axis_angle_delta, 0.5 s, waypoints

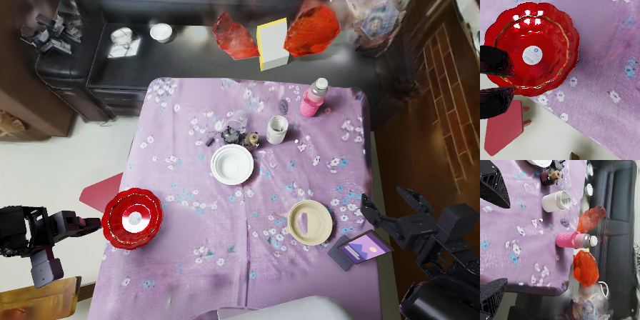R 381 -331 244, 79 22 -57, 27 -96 -1, 92. L 223 460 113, 8 -15 -99, -49 85 -17, 12. Camera 208 22 887, 33 3 -94, 9 -100 0

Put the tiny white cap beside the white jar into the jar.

right position: 10.8 12.2 -4.0; rotation: 0.69 0.08 0.72 13.6
left position: 0.1 0.1 0.3; rotation: 0.54 -0.75 0.38 0.3; gripper: 1.2
